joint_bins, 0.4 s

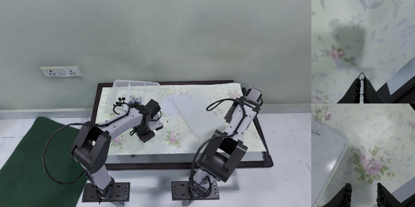R joints -37 87 70 -54 0 -1, 269 -407 136, 25 -20 -95, -61 -79 1, 30. L joints -36 97 66 -59 0 18, 234 26 64, 0 -1 -100, -83 -56 0, 6. Camera -153 -37 938, 56 0 -83, -2 -100 -2

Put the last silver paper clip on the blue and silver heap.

159 132 108 154 157 200 82 144 133 156 113 125 117 8
